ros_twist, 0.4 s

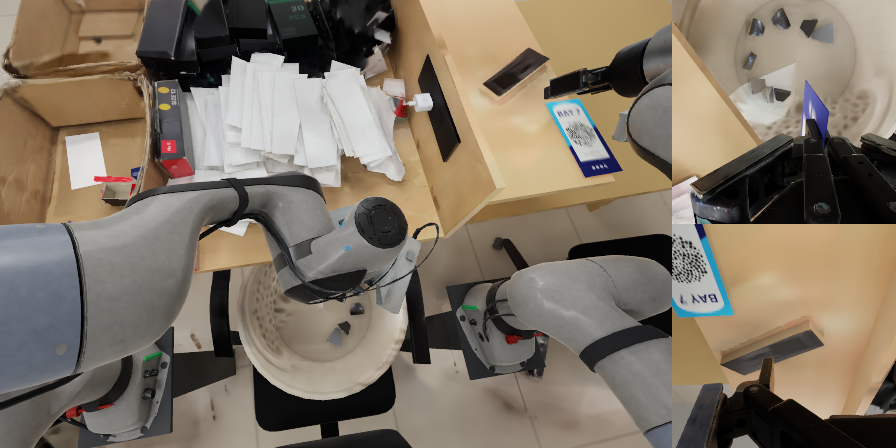R 349 -507 395, 48 -1 -87, -1 100 -2, 88. L 110 -67 147, 0 7 -100, -86 50 4, 2. Camera -12 0 852, 33 -9 -94, -15 -99 5

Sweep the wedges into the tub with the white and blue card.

right_twist: {linear: {x: 0.000, y: 0.000, z: 0.000}, angular: {x: 0.00, y: 0.00, z: 0.00}}
right_gripper: {position: 0.088}
left_twist: {linear: {x: 0.000, y: 0.000, z: -0.001}, angular: {x: 0.00, y: 0.00, z: 0.01}}
left_gripper: {position: 0.000}
